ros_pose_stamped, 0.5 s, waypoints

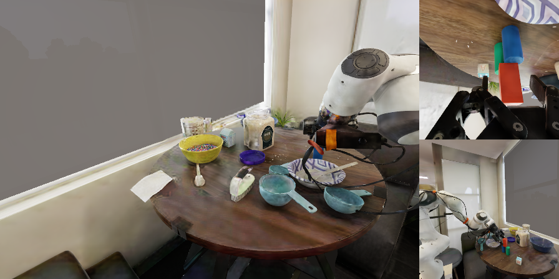R 505 -102 92, 35 -61 -71, 87 49 0, 66. Camera 302 599 374, 68 -63 -38, -70 -70 -9
pose: {position: {x: 0.5048, y: -0.1016, z: 0.0921}, orientation: {x: 0.467, y: 0.798, z: -0.192, w: 0.328}}
gripper: {position: 0.0662}

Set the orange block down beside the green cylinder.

pose: {position: {x: 0.5049, y: -0.1009, z: 0.0921}, orientation: {x: 0.470, y: 0.796, z: -0.195, w: 0.327}}
gripper: {position: 0.0660}
